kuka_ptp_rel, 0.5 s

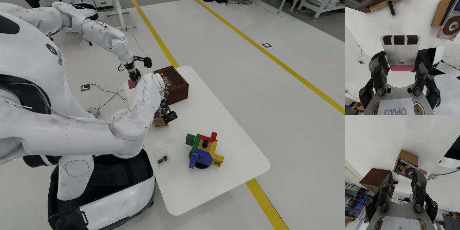R joints -22 -78 -6 -72 141 24 -61, 455 9 142, 19 10 -98, -98 -8 -20, 53. L joints 31 -29 -9 -109 10 37 -63, 390 257 196, 19 -3 -98, -16 -99 0, 73. Camera 281 -559 865, 24 57 -78, 92 -39 0

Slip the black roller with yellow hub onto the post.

R: PTP_REL {A1 7.53, A2 19.43, A3 -11.42, A4 -26.95, A5 -29.29, A6 9.65, A7 12.98}
R: GRIP(85.1)
L: PTP_REL {A1 -2.53, A2 -20.66, A3 4.74, A4 9.55, A5 3.23, A6 7.16, A7 -6.24}
L: GRIP(66.1)
